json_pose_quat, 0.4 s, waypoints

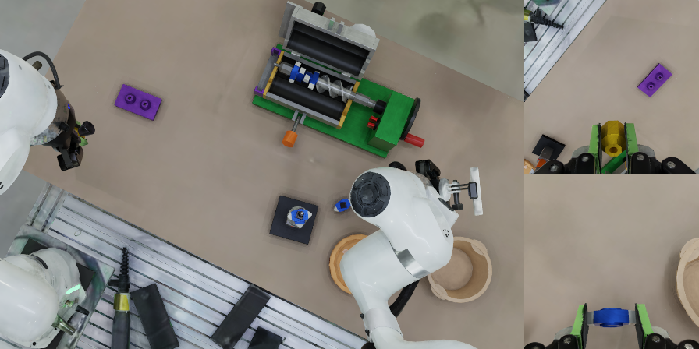R 512 -261 107, 29 -50 -82, -86 -50 0, 43. L 303 356 344, 0 0 -100, 72 70 0, 23. Camera 275 16 1325, 10 5 -99, 44 -90 0
{"right": {"position": [0.512, -0.261, 0.107], "rotation": [0.152, 0.827, -0.474, 0.262], "gripper": 0.043}, "left": {"position": [0.303, 0.356, 0.344], "rotation": [0.001, -0.388, -0.922, 0.001], "gripper": 0.023}}

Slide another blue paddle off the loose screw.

{"right": {"position": [0.523, -0.272, 0.056], "rotation": [0.195, 0.800, -0.457, 0.335], "gripper": 0.002}, "left": {"position": [0.302, 0.356, 0.343], "rotation": [0.001, -0.387, -0.922, 0.002], "gripper": 0.000}}
